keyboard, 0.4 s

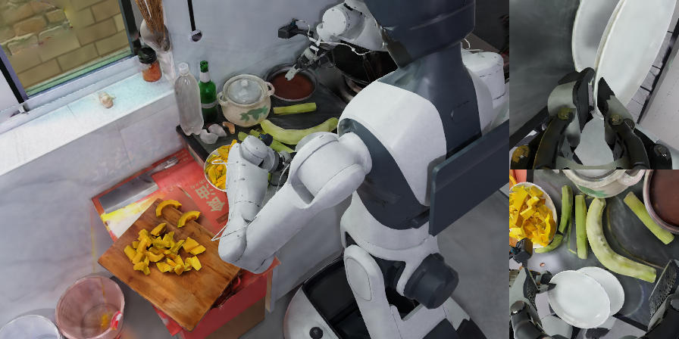R 136 1061 1175, -47 88 5, 58 26 78, 121. L 147 1234 928, 67 66 35, 57 -75 32, 3. Camera 1326, 0 80 60, 100 0 0

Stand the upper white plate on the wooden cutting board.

L> a13 f1 s23 q5 x3
